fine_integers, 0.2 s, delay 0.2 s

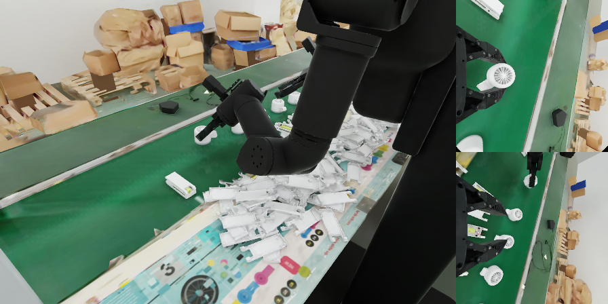R 387 -177 152, 75 30 -59, 37 -93 0, 60. L 484 147 56, 63 23 -74, 35 -94 0, 59. Camera -175 687 556, 58 -59 -57, -71 -70 0
38727,-17713,15245,-26104,-5054,-13248,5967,48375,14687,5553,-27763,-4944,-10694,5890

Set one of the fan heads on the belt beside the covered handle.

38742,-17717,15254,-26105,-5048,-13242,6044,42142,23895,5510,-27757,-4908,-10699,3637
